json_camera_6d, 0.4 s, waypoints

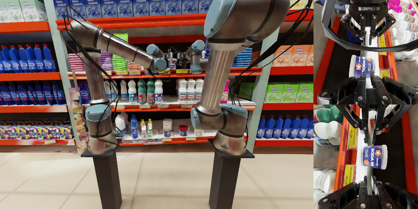R 219 -366 1010, -14 -1 99, -5 -100 -1, 16. L 102 -361 1002, 43 -3 90, 4 100 2, 15. Camera 277, -2 -97 -25
{"right": {"position": [0.219, -0.366, 1.010], "rotation": [-0.989, 0.051, -0.141, -0.050, -0.999, -0.015], "gripper": 0.016}, "left": {"position": [0.102, -0.361, 1.002], "rotation": [0.901, -0.025, -0.433, 0.037, 0.999, 0.019], "gripper": 0.015}}

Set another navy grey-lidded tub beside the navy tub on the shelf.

{"right": {"position": [0.251, -0.205, 0.998], "rotation": [-0.997, -0.003, 0.072, 0.000, -0.999, -0.040], "gripper": 0.015}, "left": {"position": [0.149, -0.207, 1.015], "rotation": [0.789, 0.031, -0.614, -0.005, 0.999, 0.044], "gripper": 0.015}}
